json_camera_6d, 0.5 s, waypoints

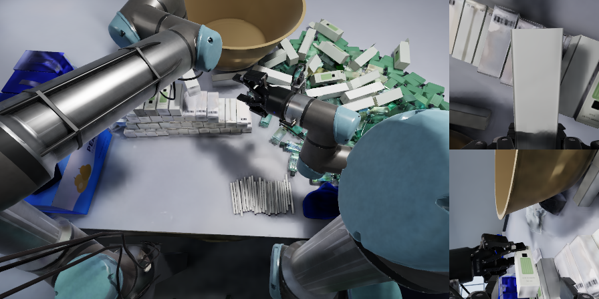R 40 -181 627, -75 -43 50, 22 56 80, 67. L -132 -273 719, -2 26 97, -94 32 -10, 41. Camera 750, -2 -42 -91
{"right": {"position": [0.040, -0.181, 0.627], "rotation": [0.623, -0.710, 0.327, 0.217, 0.560, 0.800], "gripper": 0.067}, "left": {"position": [-0.132, -0.273, 0.719], "rotation": [0.335, 0.913, -0.234, -0.942, 0.320, -0.102], "gripper": 0.041}}

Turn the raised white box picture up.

{"right": {"position": [0.002, -0.203, 0.603], "rotation": [0.552, -0.758, 0.347, 0.232, 0.540, 0.809], "gripper": 0.068}, "left": {"position": [-0.131, -0.269, 0.669], "rotation": [0.729, 0.636, -0.252, -0.684, 0.673, -0.281], "gripper": 0.001}}
